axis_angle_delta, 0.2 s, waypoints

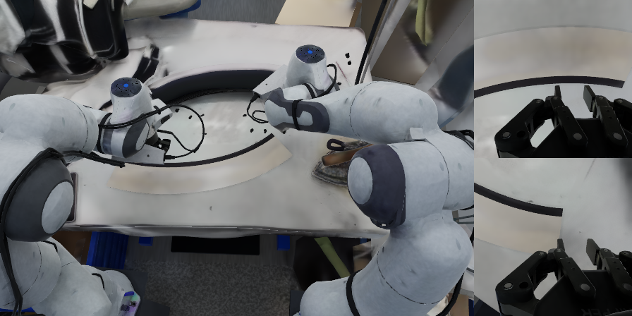R 560 -157 91, -1 2 -100, 78 -63 -2, 37. L 410 252 80, -4 1 -100, -5 100 1, 38. Camera -36 -42 1112, 41 3 -91, 11 -99 2

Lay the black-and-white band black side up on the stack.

right position: -2.2 -0.1 -1.8; rotation: -0.17 -0.07 -0.98 5.9; gripper: 3.8
left position: 0.1 3.9 0.9; rotation: -0.11 -0.35 -0.93 5.4; gripper: 3.8
